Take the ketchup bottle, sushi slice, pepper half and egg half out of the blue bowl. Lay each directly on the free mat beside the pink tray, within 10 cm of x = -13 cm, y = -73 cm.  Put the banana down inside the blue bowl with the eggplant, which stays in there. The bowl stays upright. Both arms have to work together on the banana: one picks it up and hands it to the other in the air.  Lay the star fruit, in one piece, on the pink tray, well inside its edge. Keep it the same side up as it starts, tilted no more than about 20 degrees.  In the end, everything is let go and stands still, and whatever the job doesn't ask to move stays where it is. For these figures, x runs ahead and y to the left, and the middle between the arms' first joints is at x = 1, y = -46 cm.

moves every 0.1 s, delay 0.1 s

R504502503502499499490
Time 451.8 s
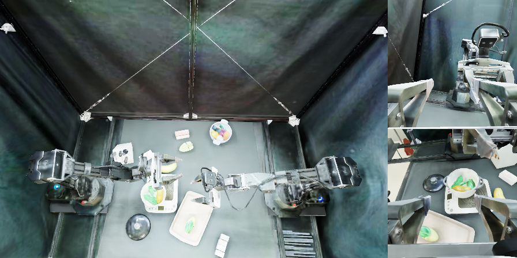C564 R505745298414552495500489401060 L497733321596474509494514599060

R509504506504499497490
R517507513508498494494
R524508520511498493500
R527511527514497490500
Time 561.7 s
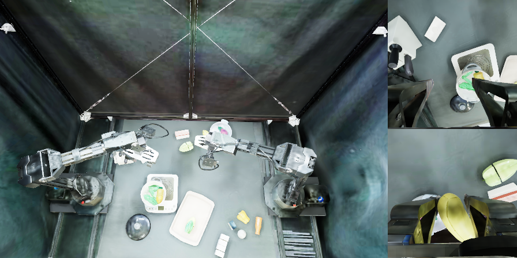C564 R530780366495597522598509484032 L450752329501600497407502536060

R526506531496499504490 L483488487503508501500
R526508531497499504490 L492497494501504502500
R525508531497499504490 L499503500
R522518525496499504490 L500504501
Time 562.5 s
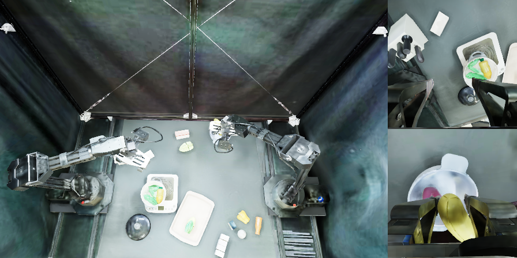C564 R543790384486598515598516486032 L446748325501600499409501542060

R501531496 L501504501
R501527496 L501503500
R501519496 L501502500
R501513496
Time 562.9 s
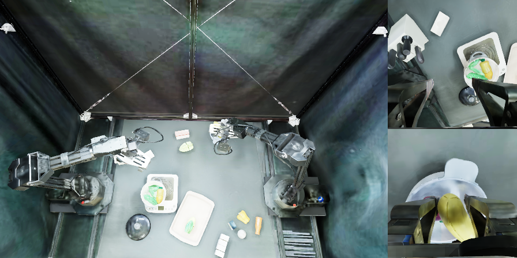C564 R543797383486598515598517486032 L446749325500600499409500542060

R501508496499499499514
R501507496499499499510
R501505496499499499508
R501505496
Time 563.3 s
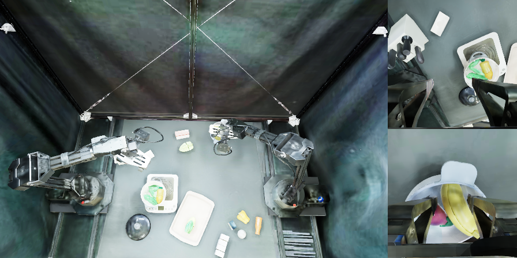C564 R543798384486598514598517486042 L446749325500600499409500542060

R501505496
R501505496
R500493497500499500500
R499482498
R500470497500499501518
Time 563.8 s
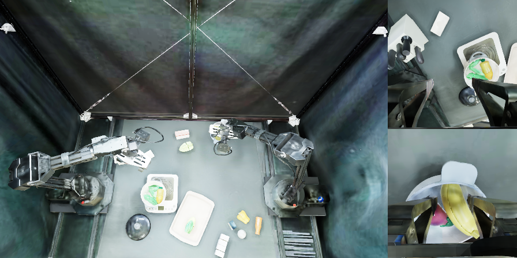C564 R544797383486598514598516486042 L446749325500600499409500542060

R499464498501499501518
R500471499501499501511
R499475499
R499478500
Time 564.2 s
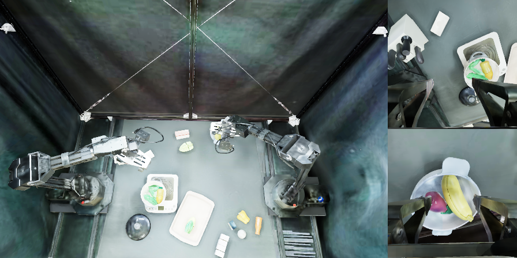C564 R544789382486598514598516486059 L446749325500600499409500542060

R499479500
R499482500
R499485500
R498486501
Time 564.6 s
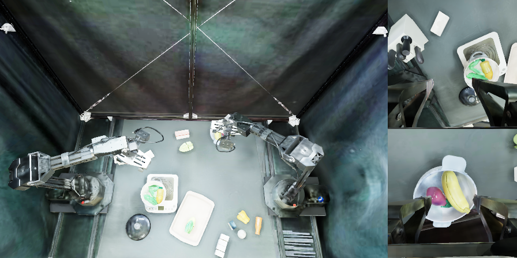C564 R544783382486598513598516486059 L446749325500600499409500542060

R498486501
R499487501
R499487501
R499489501
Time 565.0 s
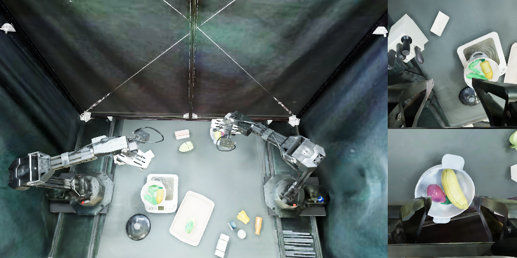C564 R544780382486598513598516486059 L446749325500600499409500542060

R498493501
R498495501
R499496501
R499496501
R499496501
R499496501
R499496501
R499496501
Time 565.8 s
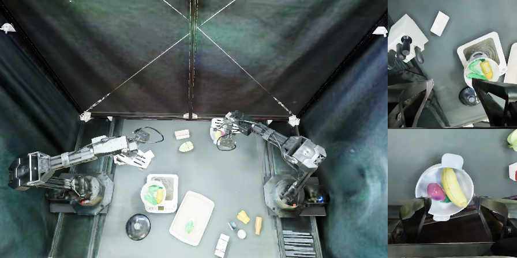C564 R544779382486598514598516486059 L446749325500600499409500542060

R499498501
R499498501
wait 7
R496496499498504500500
R491491497496507501500
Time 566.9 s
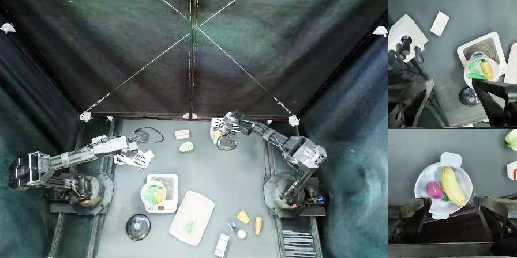C564 R544777382485598514598517486059 L446749325500600499409500542060

R483487494493512502500
R477487492490515502500
R470491488489516502500
R466495487488516503500
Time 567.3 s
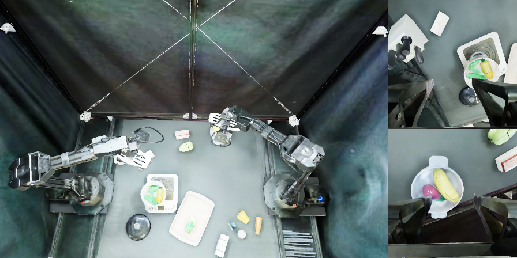C564 R539772382484598509593518469059 L446749325500600499409500542060

R464502486488517503500
R464507486488517503500
R465513486489517503500
R465517486489517503500
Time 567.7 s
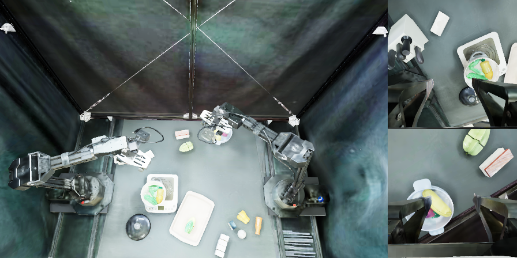C564 R528771378481598500583517447059 L446749325500600499409500542060

R465519487489517503500
R466520487488517503500
R467521487488517503500
R467521487489518503500
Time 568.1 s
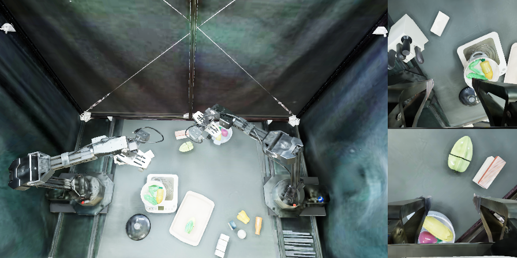C564 R516777375476597491567510426059 L446749325500600499409500542060

R470523488489517503500
R473522488490515503500
R480518491493511503500
R485516492495508502500
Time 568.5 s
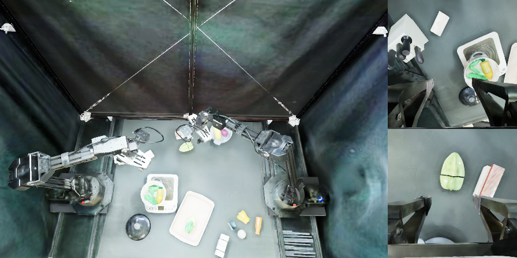C564 R509783372471595486553504415059 L446749325500600499409500542060

R489516493496506502500
R491517492497504501500
R494515492497503500500
R495515490497503499500
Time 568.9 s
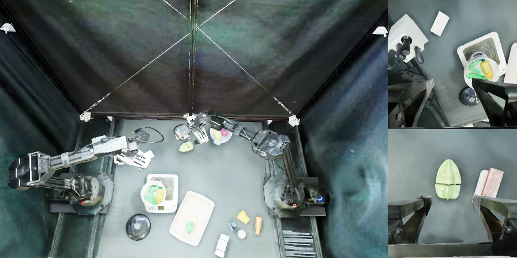C564 R505787372467593486547503412059 L446749325500600499409500542060

R496515490497502499500
R496515491497502499500
R496514491497502500500
R497512492497502500500
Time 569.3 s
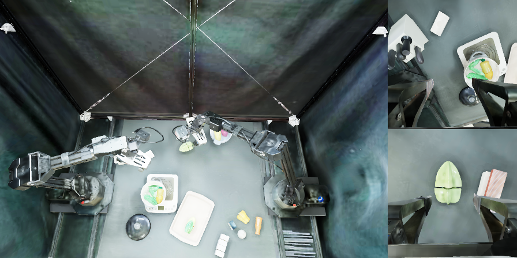C564 R504790371467593485544502410059 L446749325500600499409500542060

R498509492
R499508492
R500507493
R500507493
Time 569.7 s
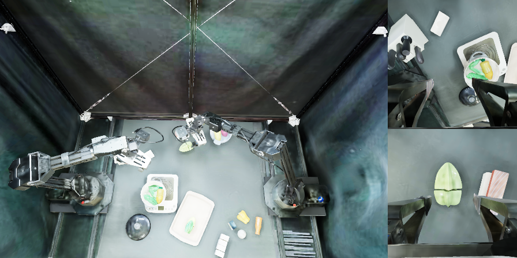C564 R503791371466593485544501410059 L446749325500600499409500542060

R500506493
R500506493
R500506493
R500505495
R499503496
R499502497
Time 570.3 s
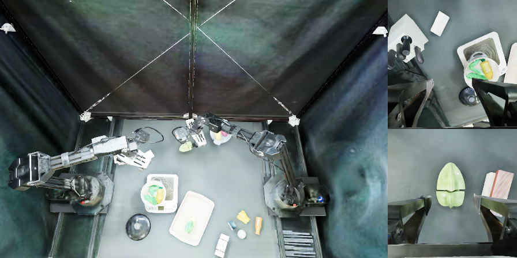C564 R503792370467593484543500410059 L446749325500600499409500542060

R500501498
hold
hold
hold
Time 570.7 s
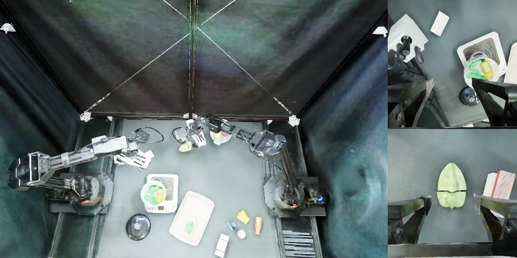C564 R503793369467593483543499410059 L446749325500600499409500542060

hold
R497507498
R494513498
R492520496
R491522495
R492517497
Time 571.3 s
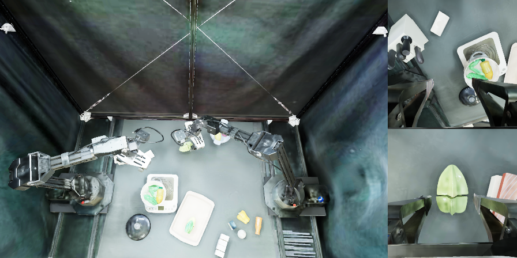C564 R501798368467593483543499410059 L446749325500600499409500542060

R495513498
R497507500
R497504501
R498502501501500500494
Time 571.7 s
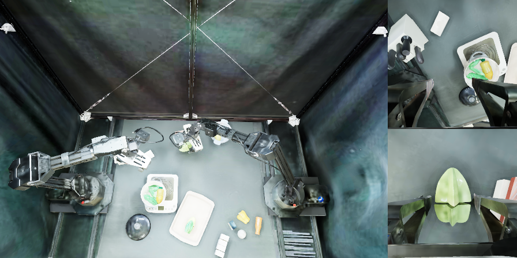C564 R500802367467593483543499410059 L446749325500600499409500542060

R498500501501500500494
R498499501501500500488
R499498502501499500488
R499498502501499500488
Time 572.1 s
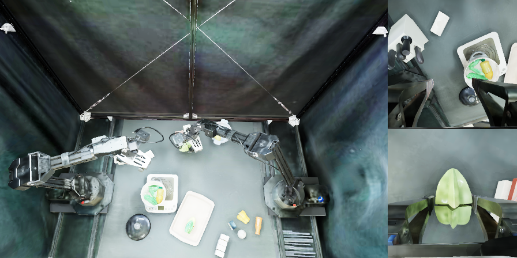C564 R500803367467593483543499410045 L446749325500600499409500542060

R499498503501500501488
R499498503501500501488
R499498502501499500488
R499498502501499500488
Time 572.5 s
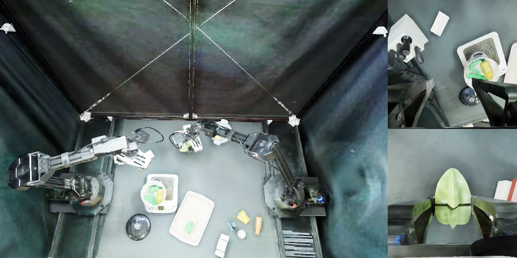C564 R500803367467593483543499410042 L446749325500600499409500542060

R500498502501499500494
R499498502501500500494
R498488503501500501494
R497478504502499502504
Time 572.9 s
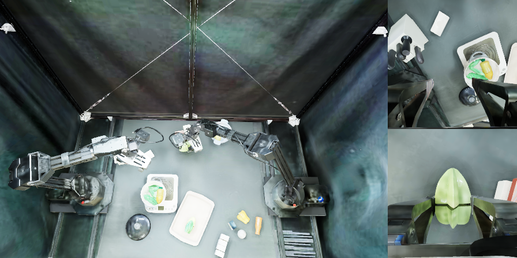C564 R500803367467593483542499409041 L446749325500600499409500542060

R498470500
R497460498502500502500
R499458484
R501458472
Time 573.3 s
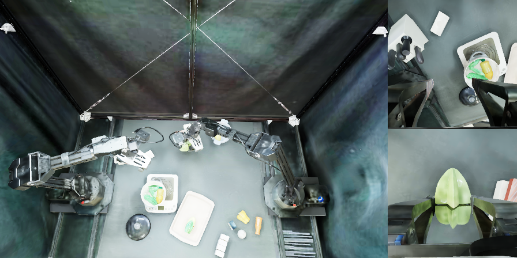C564 R501797365468593483542498409041 L446749325500600499409500542060

R502455465502499502500
R503453465
R502465479
R502481492
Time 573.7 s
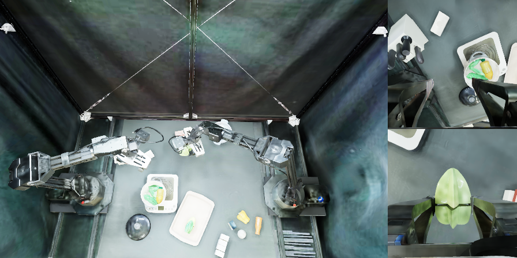C564 R501784354467593483543499410041 L446749325500600499409500542060

R502492501
R502493504
R501492504
R501492504
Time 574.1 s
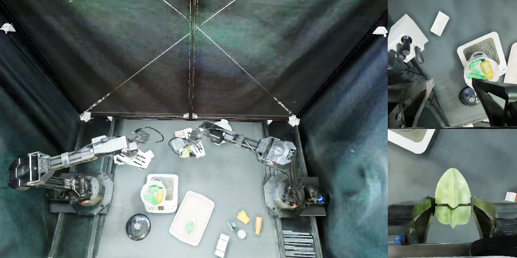C564 R501782352467593483543499410041 L446749325500600499409500542060

R501494503
R501495503
R501495503
R501495503
R501496503
R500495503
R500495503
R500496502
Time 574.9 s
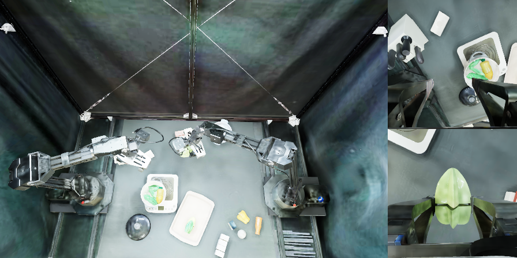C564 R502781352467593483543499410041 L446749325500600499409500542060

R500496502
R500496502
R500497502
R500497502
R500497502
R500498502
R500498502
hold
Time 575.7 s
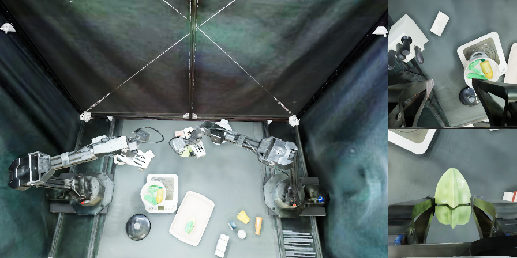C564 R502781352467593484543500410041 L446749325500600499409500542060

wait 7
R500501490500499500500
R501502480
R503505466500497500500
R503508454500496499500
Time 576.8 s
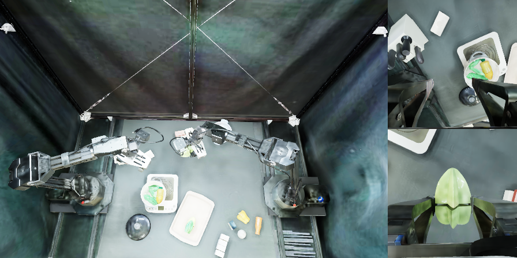C564 R502780351466593485543500410041 L446749325500600499409500542060

R503509452499495499500
R503509453499496500500
R505509454499496500500
R505509453500497500500
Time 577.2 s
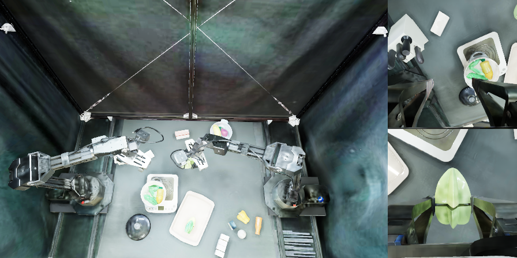C564 R504782336467593483546501411041 L446749325500600499409500542060

R504508464500497499500
R504509464500497499500
R505510462500497499500
R506511456500496499500
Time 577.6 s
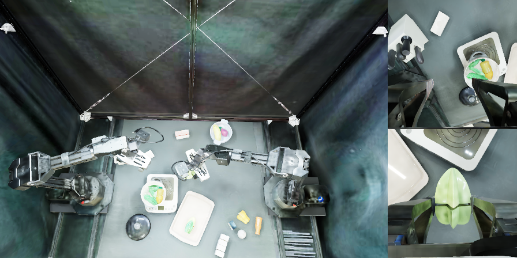C564 R505783325467593483548501412041 L446749325500600499409500542060

R504509464500496499500
R505510465499497498500
R506511463499497498500
R507512457500496498500
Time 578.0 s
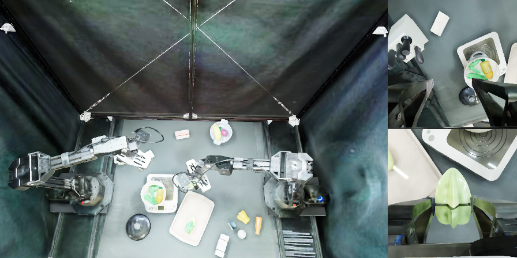C564 R506785313467593481551500414041 L446749325500600499409500542060

R506510464500496499500
R506512465500496499500
R506515465500497498500
R507518458501496498500
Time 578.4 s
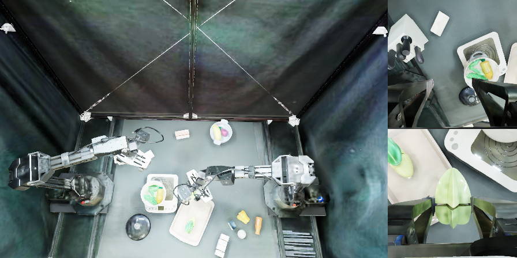C564 R507787300468593480553500415041 L446749325500600499409500542060

R507516465501496498500
R507527478500496498500
R507540488500497497500
R507541493500498496500
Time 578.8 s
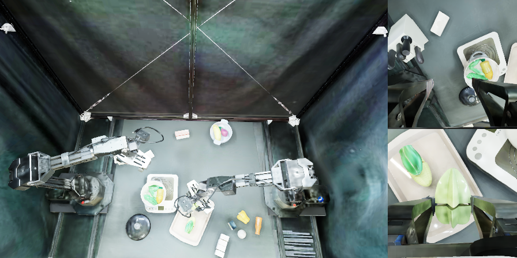C564 R508791292468592479556501417041 L446749325500600499409500542060

R507536494500498496500
R506531494500499496500
R506526494500499497500
R506521494500498497500
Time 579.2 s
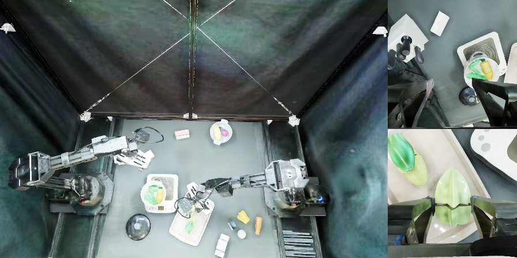C564 R508799292469593479556500417041 L446749325500600499409500542060

R507516495501498497519
R507514495501498497519
R507512495501498497513
R507512495500498497500
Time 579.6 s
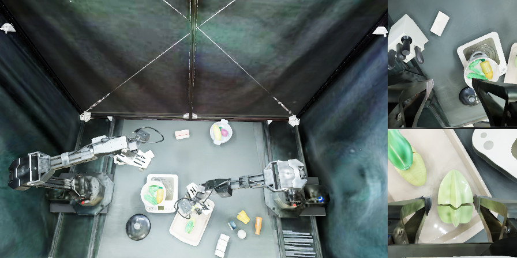C564 R508801291469593479556500417058 L446749325500600499409500542060

R507512495500499497500
R507512495500499497500
R506512495500499497500
R506499497500499498500
R506487498500499499500
R505470499
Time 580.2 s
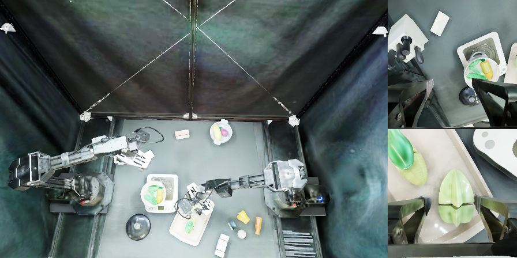C564 R508800291470593479556500417059 L446749325500600499409500542060

R504460500
R514455505
R523454511
R531454516
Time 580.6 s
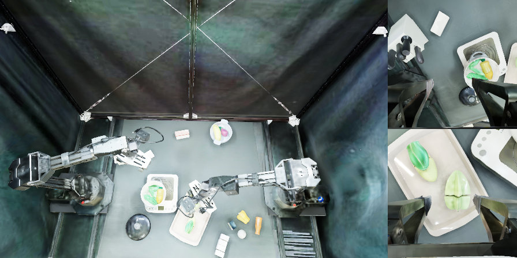C564 R511785292469593479557500418059 L446749325500600499409500542060

R537459519
R539461519
R539462519
R526479512
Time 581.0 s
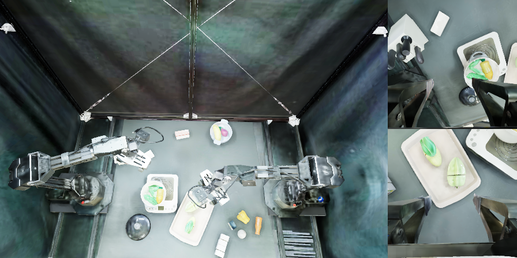C564 R523767299468592479556501417059 L446749325500600499409500542060

R514496505
R505508500500498497500
R503510499500498497500
R502509498
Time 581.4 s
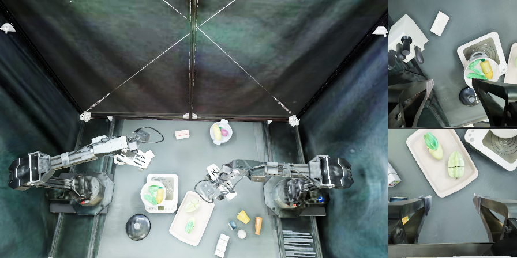C564 R527761301468592479556501417059 L446749325500600499409500542060

R502509498
R501509498
R501509498
R501509498
R501509498
R501509498
R501509498
R501509498
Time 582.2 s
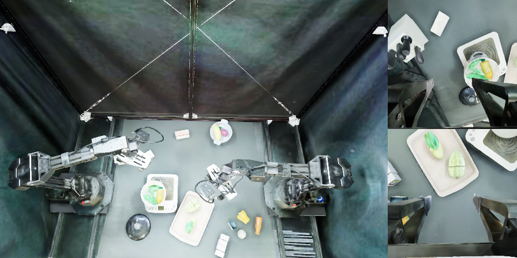C564 R527761301468593479557501418059 L446749325500600499409500542060

R501507499
R500505499
R500504499
R500503499
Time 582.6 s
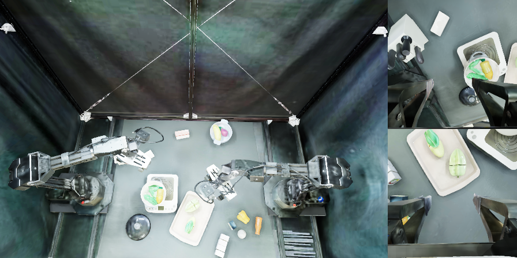C564 R528763301470593479557500418059 L446749325500600499409500542060

R500503499
R500503499
R500503499
R500503499
R500502499
R500502499
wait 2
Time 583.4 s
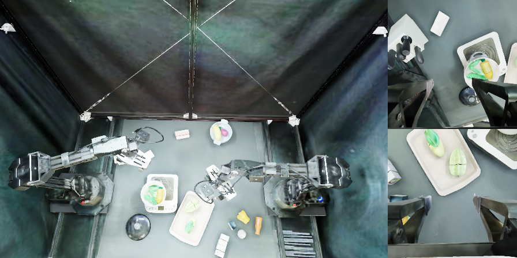C564 R528763301470593479557500418059 L446749325500600499409500542060

hold
hold
hold
hold
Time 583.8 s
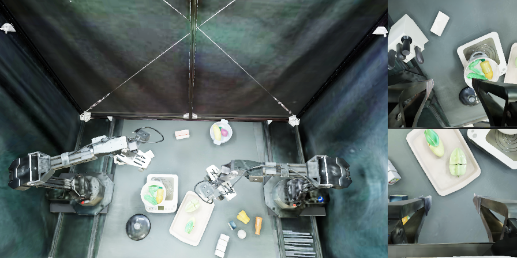C564 R528763301470593479557500418059 L446749325500600499409500542060

hold
hold
hold
hold
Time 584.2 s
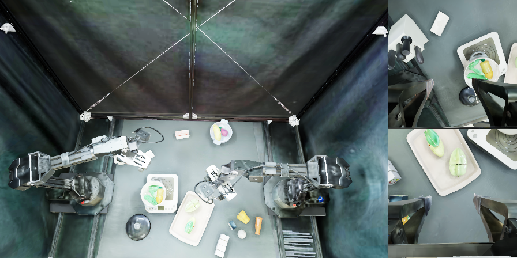C564 R528763301470593479557500418059 L446749325500600499409500542060

hold
hold
hold
hold
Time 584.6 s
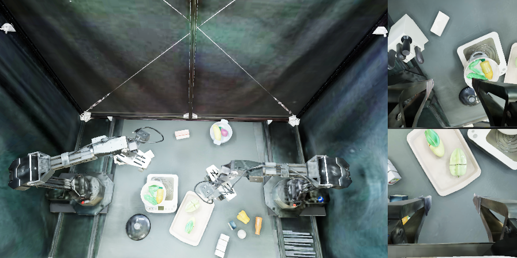C564 R528763301470593479557500418059 L446749325500600499409500542060

done
